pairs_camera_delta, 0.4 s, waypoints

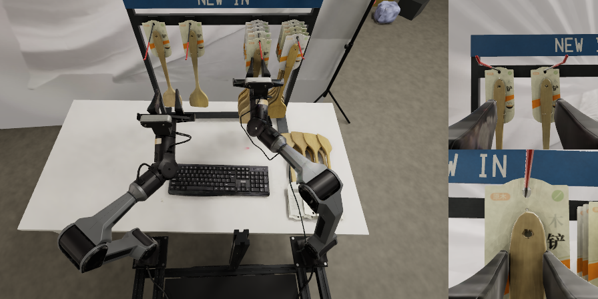R 111 -288 804, 0 -99 14, 100 0 -1, 27. L -166 -162 713, 0 -99 17, 100 0 1, 50. Camera 1016, 0 -51 -86

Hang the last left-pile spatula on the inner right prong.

R: position x=-1 y=-20 z=+11 rotation rx=-0.1 ry=-0.1 rz=-0.5 grip=+23 | L: position x=+0 y=+0 z=+0 grip=-1
